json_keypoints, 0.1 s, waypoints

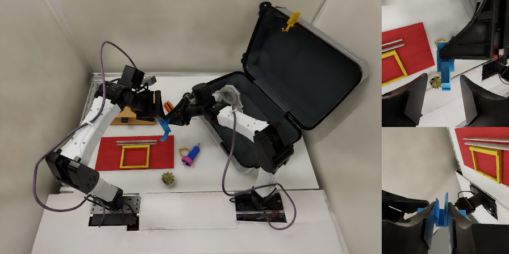R 303 84 216, 15 88 -45, -36 -37 -85, 18. L 280 116 262, 33 -46 -82, -15 -89 44, 51. Camera -180 5 950, 52 -2 -86, -2 -100 2
{"right": {"points": [285.6, -22.1, 269.8, 310.3, 90.8, 232.2, 296.5, 76.7, 199.9]}, "left": {"points": [240.5, 171.2, 360.3, 275.0, 84.2, 277.2, 285.8, 146.9, 246.2]}}

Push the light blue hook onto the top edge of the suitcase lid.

{"right": {"points": [285.7, -22.6, 269.7, 307.6, 86.8, 224.3, 300.2, 79.1, 206.8]}, "left": {"points": [242.7, 164.4, 353.6, 277.8, 77.7, 270.3, 288.7, 141.4, 239.4]}}
